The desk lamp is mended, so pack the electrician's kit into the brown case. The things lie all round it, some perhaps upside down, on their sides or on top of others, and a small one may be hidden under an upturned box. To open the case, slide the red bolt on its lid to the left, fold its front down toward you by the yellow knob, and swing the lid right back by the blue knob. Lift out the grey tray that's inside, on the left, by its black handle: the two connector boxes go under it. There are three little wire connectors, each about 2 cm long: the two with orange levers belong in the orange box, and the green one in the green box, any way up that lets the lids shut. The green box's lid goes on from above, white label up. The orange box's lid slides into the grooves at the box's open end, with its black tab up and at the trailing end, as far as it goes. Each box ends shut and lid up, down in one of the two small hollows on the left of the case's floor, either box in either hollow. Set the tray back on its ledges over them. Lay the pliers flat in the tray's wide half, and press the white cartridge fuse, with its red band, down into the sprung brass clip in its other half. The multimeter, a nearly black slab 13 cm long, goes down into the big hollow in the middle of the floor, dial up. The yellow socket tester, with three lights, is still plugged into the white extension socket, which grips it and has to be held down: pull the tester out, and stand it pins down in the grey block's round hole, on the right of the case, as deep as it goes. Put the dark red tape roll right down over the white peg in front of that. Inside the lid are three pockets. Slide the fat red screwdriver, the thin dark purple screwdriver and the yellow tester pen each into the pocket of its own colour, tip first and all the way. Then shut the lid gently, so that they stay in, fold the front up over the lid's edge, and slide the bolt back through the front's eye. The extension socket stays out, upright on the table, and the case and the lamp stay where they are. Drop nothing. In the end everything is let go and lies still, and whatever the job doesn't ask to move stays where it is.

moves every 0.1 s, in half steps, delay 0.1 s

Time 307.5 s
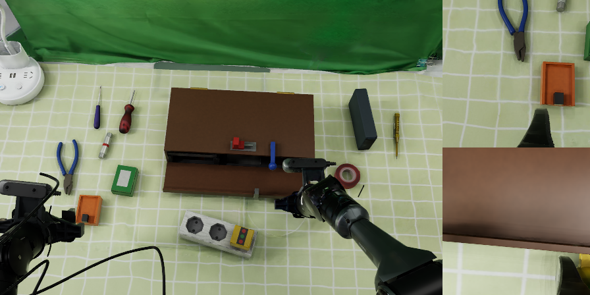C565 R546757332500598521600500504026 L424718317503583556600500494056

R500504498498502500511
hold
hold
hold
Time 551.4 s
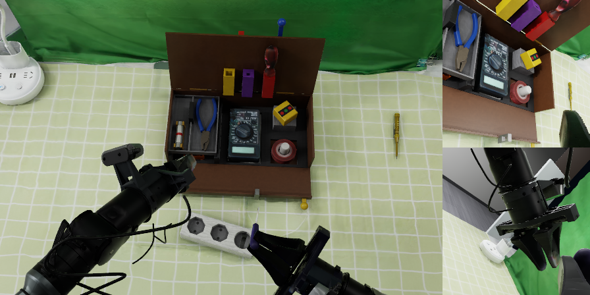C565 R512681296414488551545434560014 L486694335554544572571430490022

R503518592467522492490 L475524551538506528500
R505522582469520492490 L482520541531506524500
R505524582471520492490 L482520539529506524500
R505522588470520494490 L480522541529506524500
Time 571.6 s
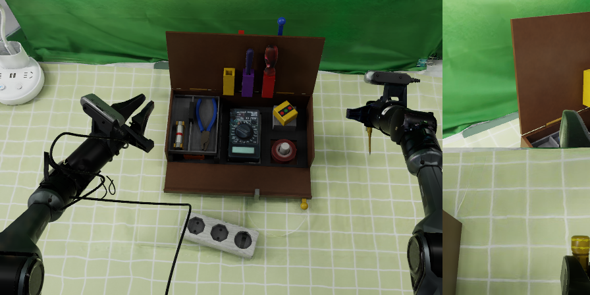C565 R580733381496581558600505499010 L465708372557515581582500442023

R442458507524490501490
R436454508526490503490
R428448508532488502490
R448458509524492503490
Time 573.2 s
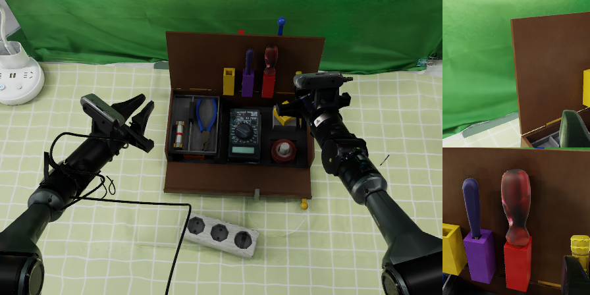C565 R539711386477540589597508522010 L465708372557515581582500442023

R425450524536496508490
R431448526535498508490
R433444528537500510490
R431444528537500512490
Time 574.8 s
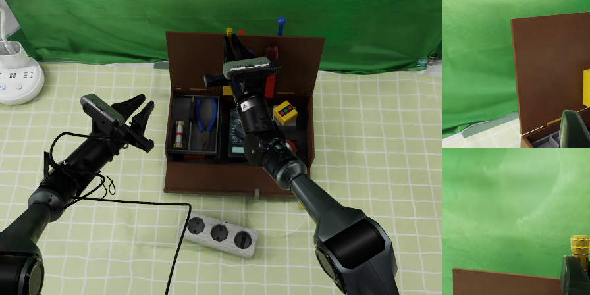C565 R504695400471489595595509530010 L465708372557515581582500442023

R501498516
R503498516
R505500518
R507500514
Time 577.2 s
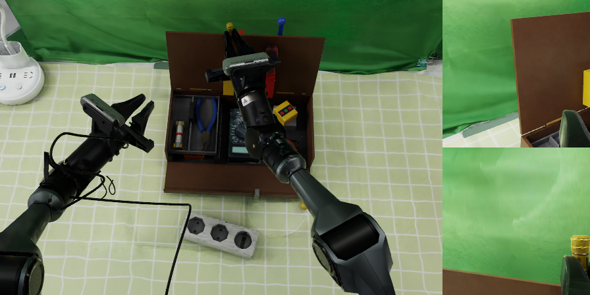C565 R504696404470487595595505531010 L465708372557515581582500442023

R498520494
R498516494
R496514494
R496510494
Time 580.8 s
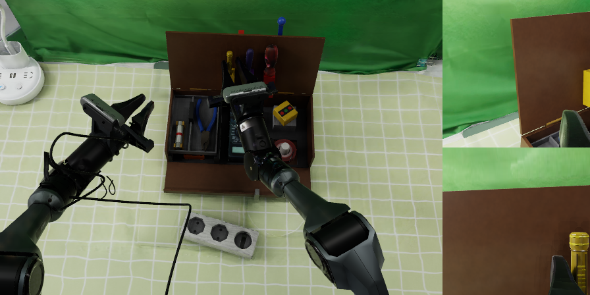C565 R505714399471489595595506530024 L465708372557515581582500442023

R507476480
R505476482
R505480482
R505482482
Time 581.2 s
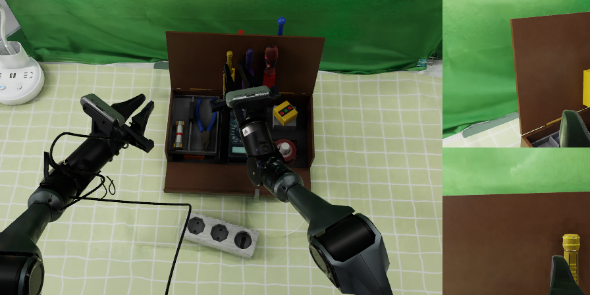C565 R506713396471489595595506530024 L465708372557515581582500442023

R505482484
R505482484
R503484490
R502486494
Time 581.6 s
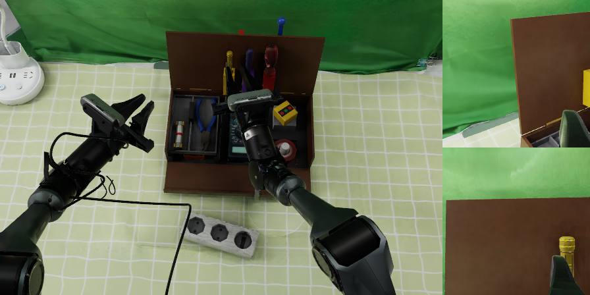C565 R507711394471489595595506530024 L465708372557515581582500442023

R502490496
R502490498
R500492498
R500490498
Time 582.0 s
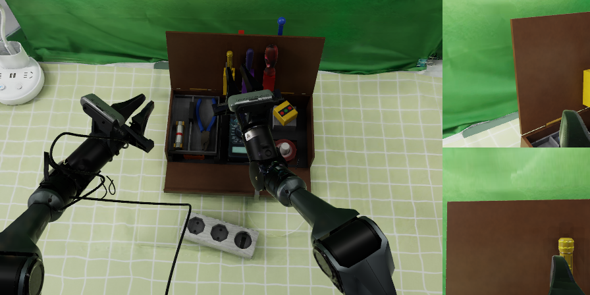C565 R507711393471489595595506530024 L465708372557515581582500442023

R500492498
R500494500
hold
hold
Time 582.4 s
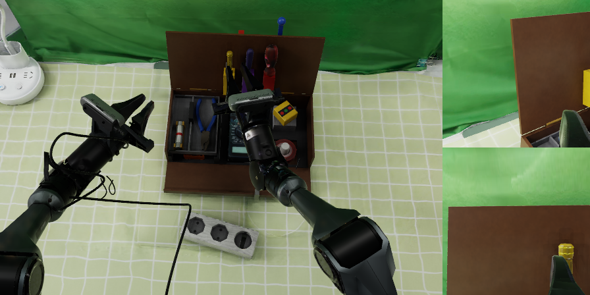C565 R507710393471488595595506530024 L465708372557515581582500442023

hold
R509492485494498496513 L487504485496490506500
R519482473488496495513 L476506469493480512500
R535472474477500491506 L461512452487472521500
R547468483469506486500 L455516440485468525500
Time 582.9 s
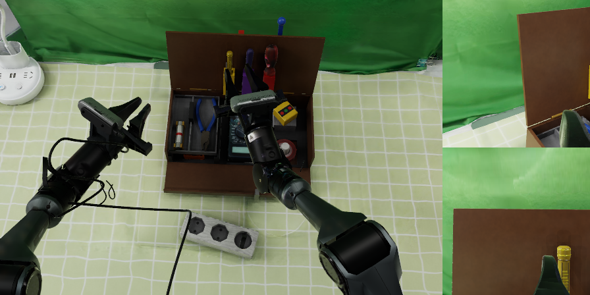C565 R508707390469491595595506531037 L462708370552519584585503447023

R562470501465508484500 L448520433481468527500
R569476512463510484500 L446522429477468525500
R551492513473506489500 L461518450483478517500
R547490519478494495500 L461520448481480515500
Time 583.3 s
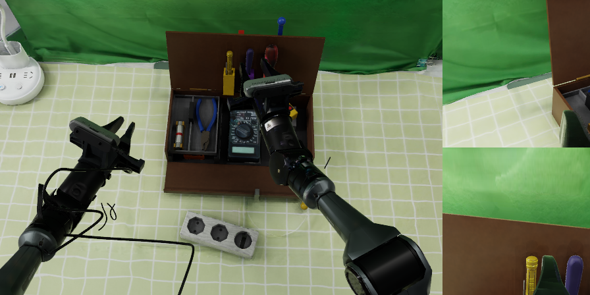C565 R518700389473511596596503527037 L453710359531534589592513463023

R552480527480484499500 L459522438477480515500
R547480525482484501500 L463520442479484513500
R550476531482496495500 L459522438475484511500
R546474539481506489500 L454524432472482508500
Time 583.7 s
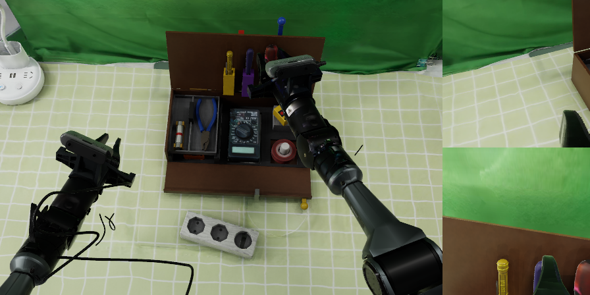C565 R524697393467519592594506533037 L447711351521543588594516470023

R540480538483508489500 L458522436472484508500
R536494536483512487500 L456526432470484506500
R530508536481514487500 L452526427468482504500
R526514531483514489500 L458524434472486504500
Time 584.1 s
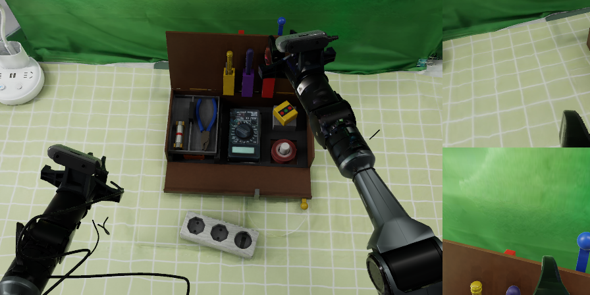C565 R530691399472528592596502529037 L440713340510557581596517477023

R521514521490512493500 L456524432468484500500
R511516511494506496500 L454524430466484496500
R506516508494504498500 L463520440472486496500
R504514506 L469512448476488493500
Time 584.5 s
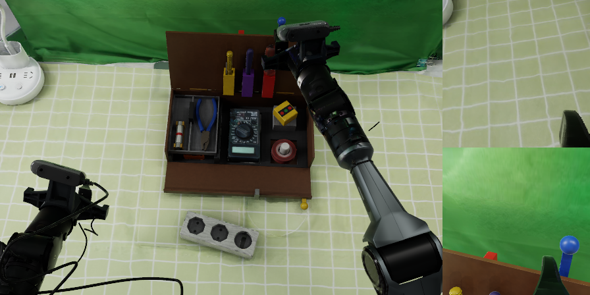C565 R532691401477532592597501524037 L433716331504569572598513482023

R502512504 L471506456479488491500
R502512504 L474502459481490491500
R500512504 L480502465483492491500
R500508502 L491500476490494495500
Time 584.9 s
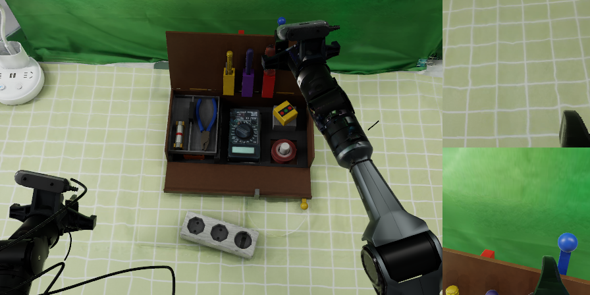C565 R532692401478533592597500523037 L428718324502577564599507488023

L493500480492494494500
L491500482494494492500
L489498483492494492500
L491498482494496492500
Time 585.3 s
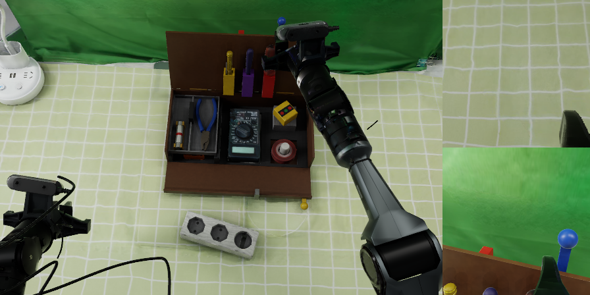C565 R532693402478534591597500523037 L426719321502580560600504491023

L493498482494496494500
L493500482494494494500
L495498486494496494500
L497496490496498496500
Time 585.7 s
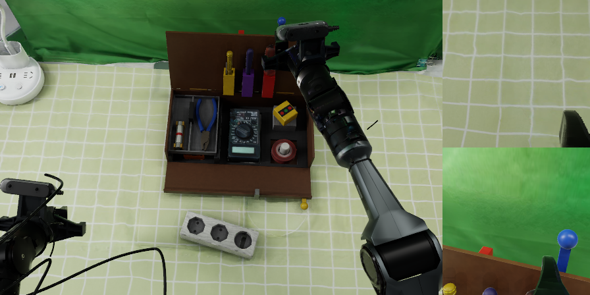C565 R533693402478534591597500523037 L424719318503582557600501494023

L502496494
L504498496
L502496498
L502496498
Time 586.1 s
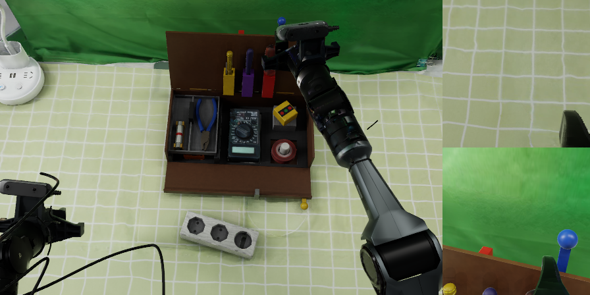C565 R533693402478534591597500523037 L424719318503583555600500495023

L502496498
hold
hold
hold
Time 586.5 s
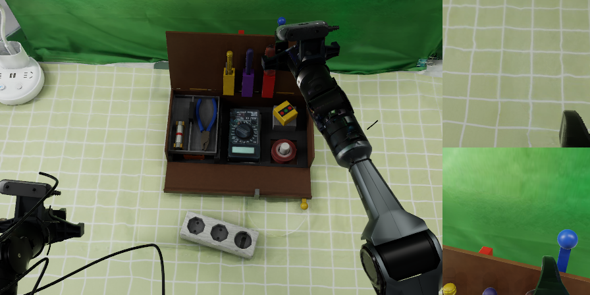C565 R533693402478534591597500523037 L424718317504583555600499494023

hold
R499504518
R496510536
R492516544
R494522542498500502500
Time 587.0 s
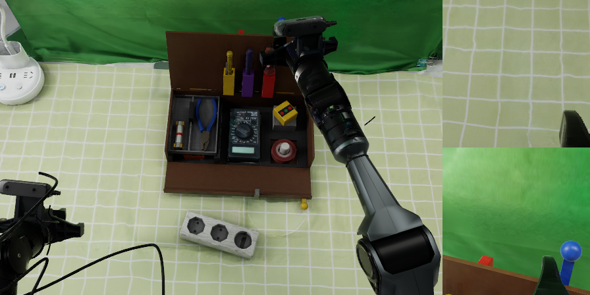C565 R531693406478533592597499524037 L424718317504583555600499494023

R498522540
R500518540
R503512526
R507508514
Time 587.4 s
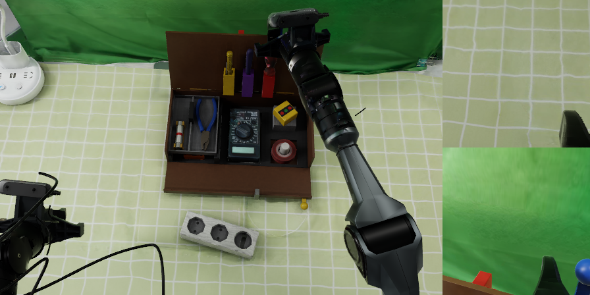C565 R529696412477533591597500524037 L424718317504583555600499494023

R508504506
R508502504
R508502504500502502495
R508502504500502502495
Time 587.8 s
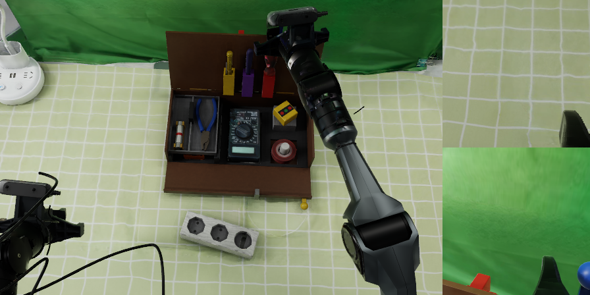C565 R529696412477534591597500524036 L424718317504583555600499494023

R506502502500500502492
R504502502500500500492
R502502500500500500492
R498502500500500500492
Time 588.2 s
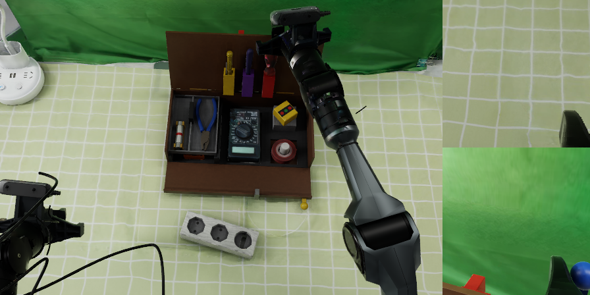C565 R530696413478534591597501524024 L424718317504583555600499494023

R498502500500500500492
R498500500500500500492
R498500500502500500492
R498500500502500500493
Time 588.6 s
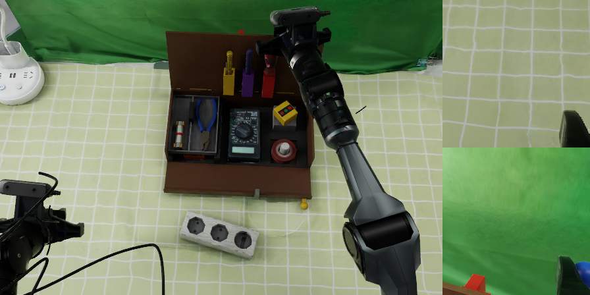C565 R530696413478534591597501524017 L424718317504583555600499494023

R498502500500500500495
R500500500500500498506
R497496476496500498500
R495492452494502498500
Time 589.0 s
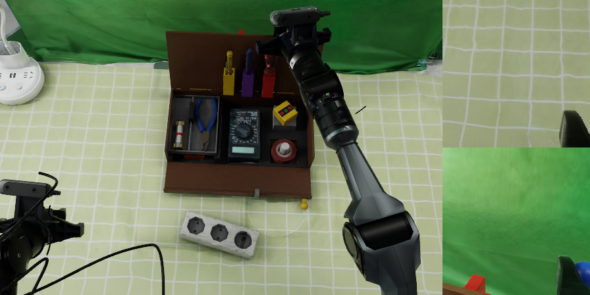C565 R530696412478533592597501523017 L424718317504583555600499494023

R496492430488502497500
R498494422486504497500
R497500418484506497500
R499504416484506499500
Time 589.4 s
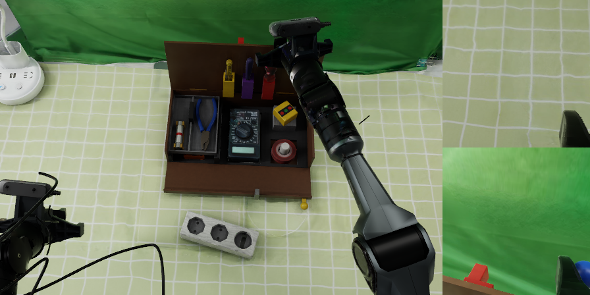C565 R530694402479537590597499523017 L424718317504583555600499494023

R501512414484506499500
R501516414484506499500
R501524418484508499500
R501528418484508499500
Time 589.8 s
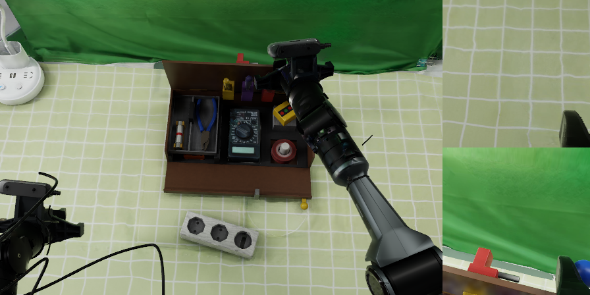C565 R529695389481543588598500521017 L424718317504583555600499494023

R502536420484508497500
R502540422484508497500
R502546426484508497500
R500552428482508497500
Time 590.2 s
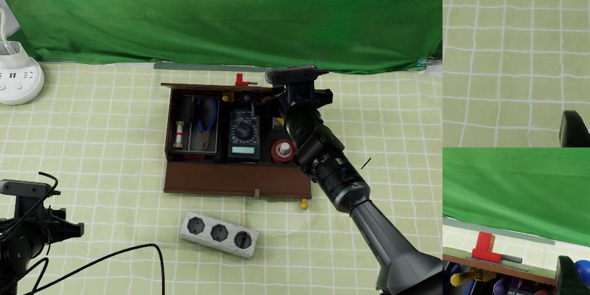C565 R529700376484550585598500519017 L424718317504583555600499494023

R500558432476508497500
R500562436472508496500
R501568438470508496500
R503576440468508496500
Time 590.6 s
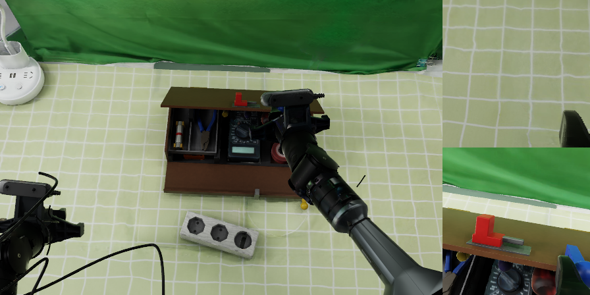C565 R528708366487559580599500516017 L424718317504583555600499494023

R501580444466506496500
R501584448466506496500
R502584456468506496500
R502582462470506494500
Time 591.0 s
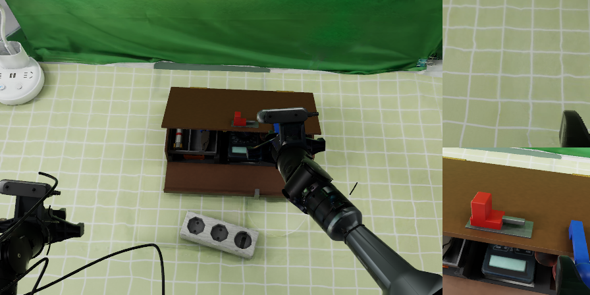C565 R528721356490573568599502513017 L424718317504583555600499494023

R502576472474504495500
R503568478476504495500
R501560482478504497500
R499554486480504497500
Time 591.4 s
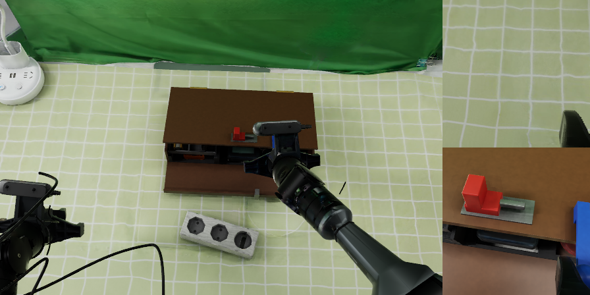C565 R528731353493581559599501511017 L424718317504583555600499494023

R499546490482504497500
R500540492484504499500
R500524494488502499500
R502510496492502500500
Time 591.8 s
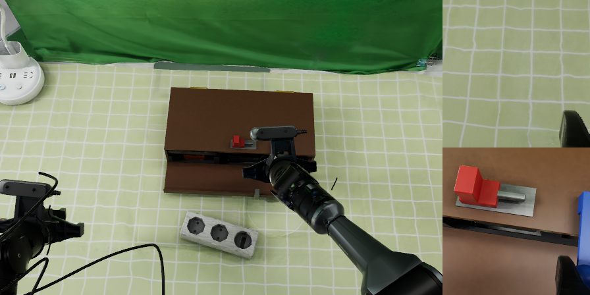C565 R528739351494585552599500511017 L424718317504583555600499494023

R502502496
R500502496
R502502496498502500519
R502502496498502500519
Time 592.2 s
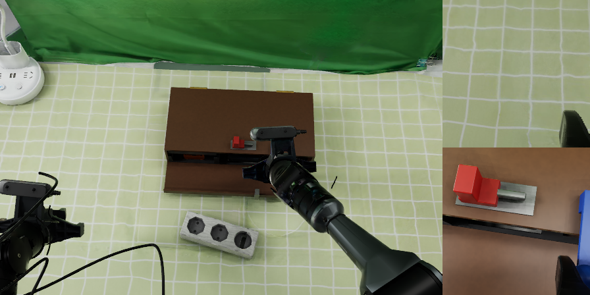C565 R528739351494586551599501511021 L424718317504583555600499494023

R500502496498502500510
hold
hold
hold
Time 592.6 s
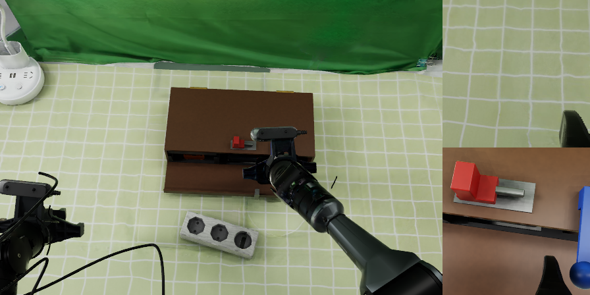C565 R528739351495587550600501510035 L424718317504583555600499494023

R500486492
R499472484
R501462480
R501456476
